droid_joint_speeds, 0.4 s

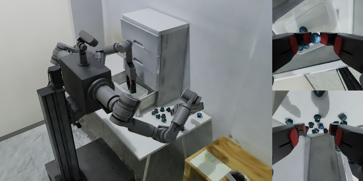R joints 145 -71 65 72 61 -83 -36, 609 -253 84, 35 57 -75, -85 53 0, 106. L joints -148 -96 148 -81 -44 114 -47, 473 193 86, 7 2 -100, -38 -93 -4, 3. Camera -550 -1267 1316, 49 67 -56, 81 -59 0

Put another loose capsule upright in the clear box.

[0.01, -0.01, 0.00, -0.05, 0.00, 0.00, 0.00, 0.00, -0.01, 0.00, -0.02, 0.02, 0.01, 0.00, 0.03, 1.00]
